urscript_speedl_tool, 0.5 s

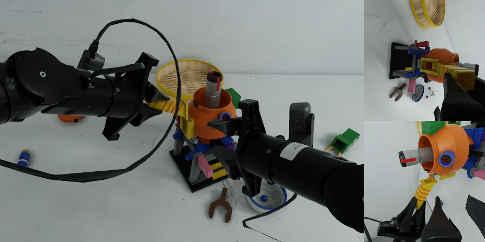R 65 308 302, -54 40 74, 13 91 -40, 43. L -38 280 358, 55 57 61, 48 -82 32, 22. Camera 515, 1 67 74, 100 -1 0

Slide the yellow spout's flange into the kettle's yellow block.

speedl(in_tool([0.000, 0.000, 0.000, 0.00, 0.00, 0.00]), a=5) # right
rq_move(143) # right
speedl(in_tool([-0.001, 0.001, 0.011, 0.01, 0.00, 0.06]), a=5) # left
rq_move(225) # left
